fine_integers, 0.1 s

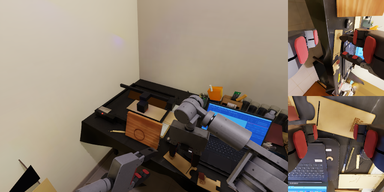R 606 -228 33, 10 -6 -99, 51 86 0, 106. L 540 -26 96, 61 -55 -57, 43 -38 82, 106. Base. Camera 130 1 802, 83 0 -56, 0 -100 -1
60584,-22764,3293,7946,29219,-528,10600,54001,-2606,9571,20308,9024,4649,10600,0,0,0

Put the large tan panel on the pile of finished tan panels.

60627,-22544,3213,7950,29219,-488,10599,53992,-2607,9559,20302,9029,4643,10600,-5,-1,1
